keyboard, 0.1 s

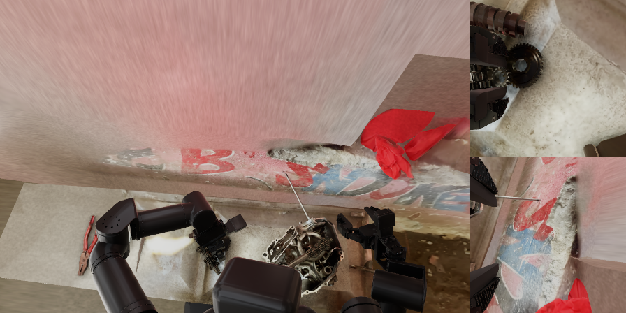R 389 1071 314, -19 59 78, 97 -2 24, 82. L -80 1281 214, 5 100 -7, 48 -8 -87, 31. Camera 1300, -1 90 43, 100 1 0

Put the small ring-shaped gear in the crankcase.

L> d3 r19 w1 x31
